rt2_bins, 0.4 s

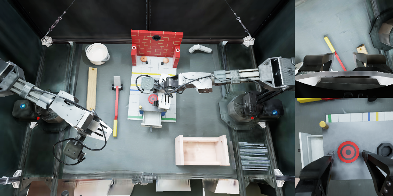R 24 -25 150, 2 44 -90, 100 -8 -2, 54. L -118 209 242, 10 16 -98, 42 89 18, 34. Camera -256 16 965, 33 -1 -95, -1 -100 1

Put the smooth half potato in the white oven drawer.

0 154 109 157 121 118 74 31 127 128 128 128 128 128 116
